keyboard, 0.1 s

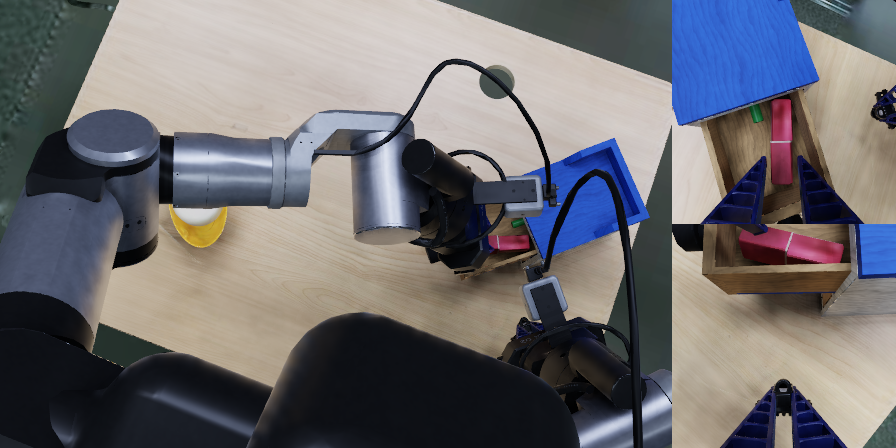R 239 1136 54, -18 89 42, 94 3 34, 13. L 189 1104 164, 55 83 -9, 4 -13 -99, 27. Camera 1226, 0 99 16, 100 0 0

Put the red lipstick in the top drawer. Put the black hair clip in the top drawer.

R> r10 w8 e1 x13 L> a4 r7 x1
